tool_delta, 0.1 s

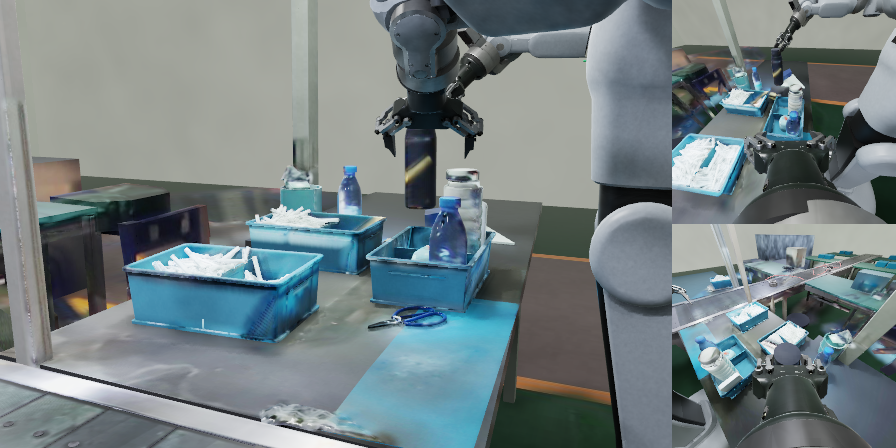R 197 40 1436, -70 65 -29, -38 1 93, 60. L 138 78 897, 16 64 75, 98 1 -22, 100. Camera 352, 0 20 98, 100 0 0

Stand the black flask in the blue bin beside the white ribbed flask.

R514491499504501495459 L500500500500500500499
